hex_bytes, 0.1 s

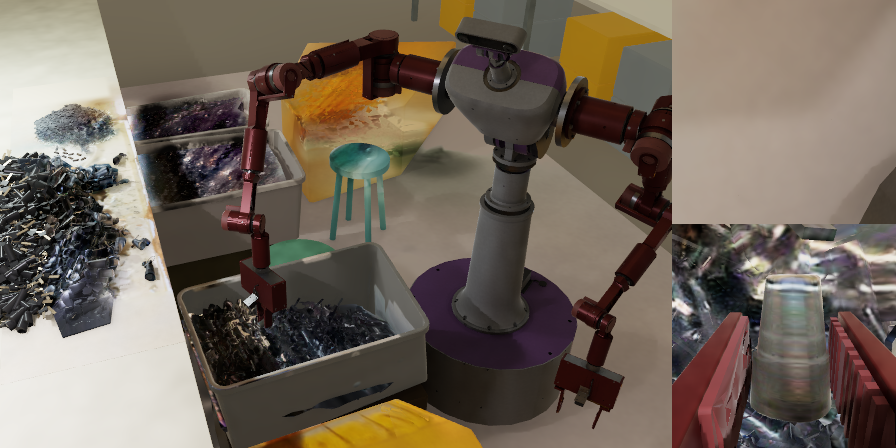R -194 1309 1447, 0 99 -12, -60 10 79, 24. L 666 1543 1318, -14 97 -19, -83 -1 55, 92. Base. Camera 1077, 0 56 83, 100 0 0

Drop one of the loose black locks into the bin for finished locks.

800800800800800800FFF800800800800800800000800800800
